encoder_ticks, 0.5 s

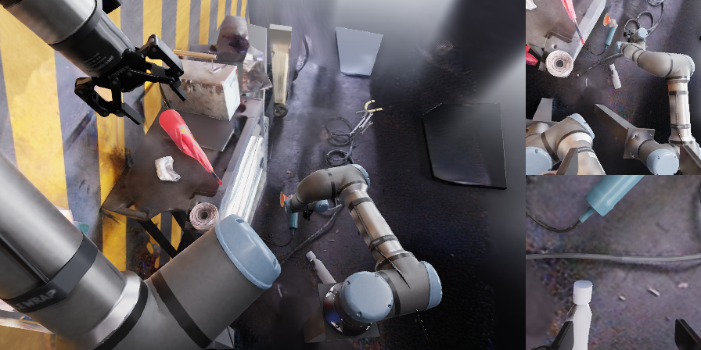R joints -82 -192 -60 -29 85 -28, 604 -317 310, -17 -11 -98, 59 -80 -2, 87. L joints -51 -72 -48 -157 71 28, 241 163 1530, 11 -33 -94, 19 -92 34, 87. Camera -126 5 1850, 57 -2 -82, -6 -100 -2
1117,-135,1367,1715,3019,1729,87,1466,1229,1503,257,2860,2364,87

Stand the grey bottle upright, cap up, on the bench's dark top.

1116,-343,1416,1856,3016,1786,87,1466,1229,1503,257,2860,2364,87
